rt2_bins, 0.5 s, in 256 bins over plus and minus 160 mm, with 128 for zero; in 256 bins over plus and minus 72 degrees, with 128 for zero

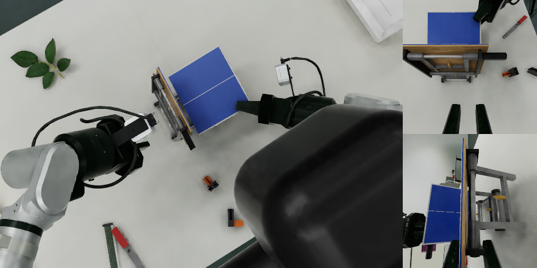R 294 -123 99, 69 68 -25, -4 -31 -95, 24. L 345 105 182, -6 -61 -79, -99 11 -1, 17. Camera 156 80 1167, 13 -9 -99, -56 -83 0

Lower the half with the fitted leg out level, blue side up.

0 128 128 127 127 128 128 173 128 128 128 128 128 128 206
